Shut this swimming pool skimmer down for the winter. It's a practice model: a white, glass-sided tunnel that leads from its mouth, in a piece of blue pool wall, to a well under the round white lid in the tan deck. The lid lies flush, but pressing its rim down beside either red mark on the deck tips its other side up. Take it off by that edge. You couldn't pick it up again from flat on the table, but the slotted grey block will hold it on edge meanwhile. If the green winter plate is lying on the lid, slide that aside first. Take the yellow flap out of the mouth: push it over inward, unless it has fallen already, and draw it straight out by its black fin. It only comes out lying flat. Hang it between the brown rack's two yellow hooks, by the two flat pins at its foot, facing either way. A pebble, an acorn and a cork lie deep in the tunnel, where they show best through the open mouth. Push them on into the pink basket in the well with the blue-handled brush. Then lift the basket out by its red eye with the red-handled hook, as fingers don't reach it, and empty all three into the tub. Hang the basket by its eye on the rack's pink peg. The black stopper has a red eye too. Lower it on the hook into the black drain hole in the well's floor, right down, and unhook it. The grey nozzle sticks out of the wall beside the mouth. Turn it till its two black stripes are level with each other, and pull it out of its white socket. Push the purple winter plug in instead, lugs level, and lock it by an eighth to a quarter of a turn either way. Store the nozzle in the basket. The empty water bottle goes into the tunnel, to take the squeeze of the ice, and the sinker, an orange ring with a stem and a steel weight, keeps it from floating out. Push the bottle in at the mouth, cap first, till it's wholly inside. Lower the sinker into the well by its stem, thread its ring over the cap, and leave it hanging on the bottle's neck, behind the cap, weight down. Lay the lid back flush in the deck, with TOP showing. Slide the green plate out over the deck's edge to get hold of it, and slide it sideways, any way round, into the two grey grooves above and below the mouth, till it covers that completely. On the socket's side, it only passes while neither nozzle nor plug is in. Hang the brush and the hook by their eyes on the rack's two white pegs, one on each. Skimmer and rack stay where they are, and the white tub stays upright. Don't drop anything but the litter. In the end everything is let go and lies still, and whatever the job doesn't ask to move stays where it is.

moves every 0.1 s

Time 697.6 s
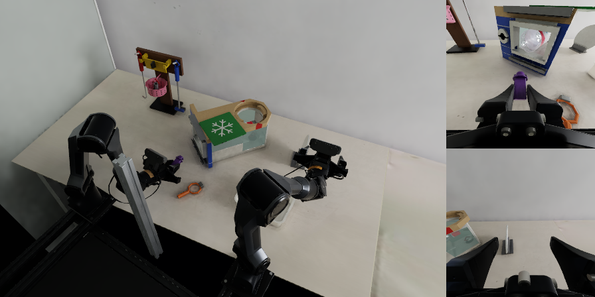C548 R582695422540534585590500457099 L455733441551543575583498445024

L504492525498514504490
L503493529498515504490
L503493528498517504490
L502494525498517504490
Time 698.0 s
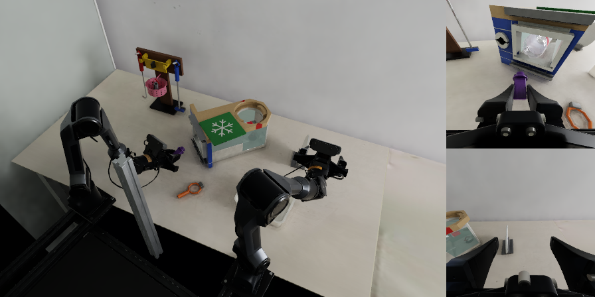C548 R582695422540534585590500457099 L455731452559548565575497434024

L501494524499516504490
L500493524499516504490
L501490525500515503490
L500489525500515503490
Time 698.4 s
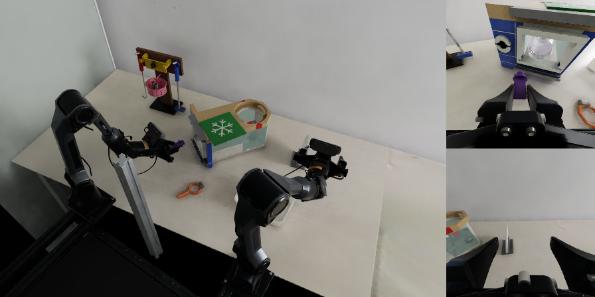C548 R582695422540534585590500457099 L454730461566552553564498423024

L498489525500514504490
L497489525501513505490
L496489525501513505490
L496488526501513505490
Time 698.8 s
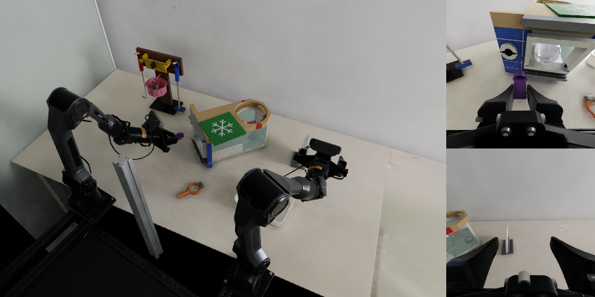C548 R582695422540534585590500457099 L452727469571556543552500415024

L496488526501512506490
L498493517501508505490
L502496514500506504490
L504497514500505504490
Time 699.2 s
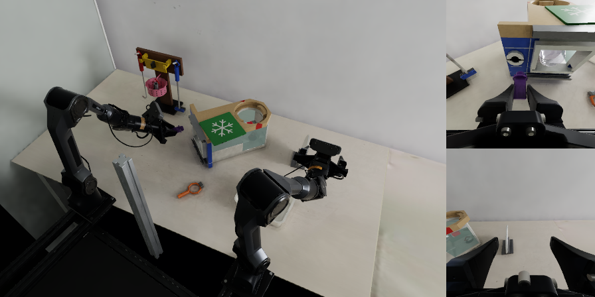C548 R582695422540534585590500457099 L452724476573558536543503410024

L506496516500504503490
L505496515500504503490
L503498510500502502490
L504499507
